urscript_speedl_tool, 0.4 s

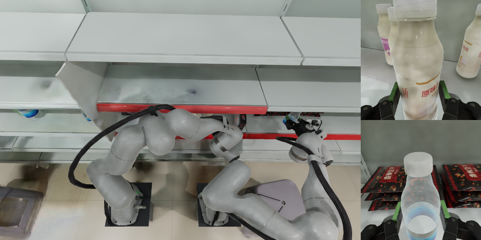R 731 913 608, -3 24 97, 100 -1 3, 57. L 205 969 638, -32 21 92, 94 -1 33, 60. Camera 1054, 2 84 53, 100 -2 0

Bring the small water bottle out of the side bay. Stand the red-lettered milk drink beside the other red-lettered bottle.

speedl(in_tool([0.000, 0.000, 0.000, 0.00, 0.00, 0.00]), a=5) # right
rq_move(202) # right
speedl(in_tool([-0.001, 0.091, 0.051, -0.32, 0.02, 0.05]), a=5) # left
rq_move(194) # left
